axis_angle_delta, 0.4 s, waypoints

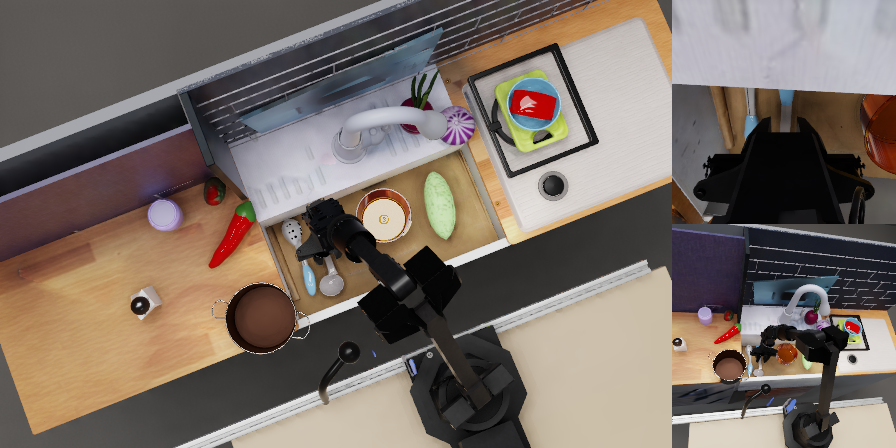R 258 113 -54, -26 13 -96, -1 -99 -13, 23. Camera 189 117 1278, 8 -2 -100, -37 -93 -1

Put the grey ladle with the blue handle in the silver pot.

position: -0.3 0.3 -1.7; rotation: 0.29 0.53 0.79 0.8; gripper: 2.2
